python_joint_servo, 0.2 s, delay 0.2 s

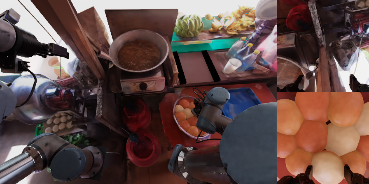R joints 67 -86 150 -162 -96 37, 351 -333 77, 9 -15 -98, 86 51 0, 64. L joints 73 -127 111 -103 -81 -15, 374 371 513, 49 1 -87, -1 100 1, 87. Camera 73 2 843, 45 9 -89, 11 -99 -5
right.servo_j([1.176, -1.502, 2.623, -2.828, -1.667, 0.644])
right.gripper.move(0.064)
left.servo_j([1.267, -2.213, 1.944, -1.791, -1.411, -0.258])
left.gripper.move(0.087)

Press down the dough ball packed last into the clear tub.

right.servo_j([1.177, -1.780, 2.522, -2.447, -1.667, 0.645])
right.gripper.move(0.024)
left.gripper.move(0.088)
